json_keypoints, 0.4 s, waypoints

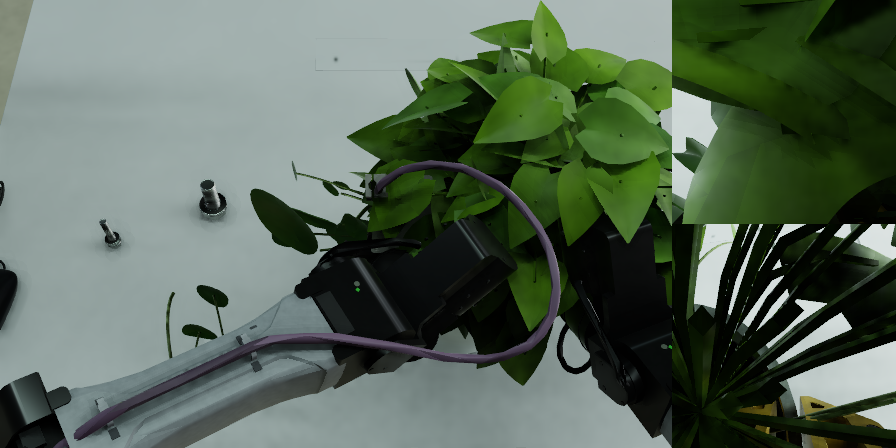R 343 -216 205, 76 7 -64, 0 -99 -11, 12. L 349 -70 207, 79 -6 -61, -2 -100 7, 13. Camera -4 -4 876, 48 0 -88, 0 -100 0
{"right": {"points": [251.2, -224.5, 282.0, 342.8, -200.0, 206.8, 342.8, -231.6, 203.1]}, "left": {"points": [254.9, -62.9, 280.6, 349.0, -86.4, 208.0, 349.6, -53.7, 205.6]}}

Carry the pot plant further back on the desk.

{"right": {"points": [407.7, -160.1, 280.3, 500.7, -141.2, 206.2, 500.6, -161.1, 203.7]}, "left": {"points": [408.2, 1.9, 278.3, 501.1, -17.0, 204.2, 501.3, 2.9, 202.0]}}
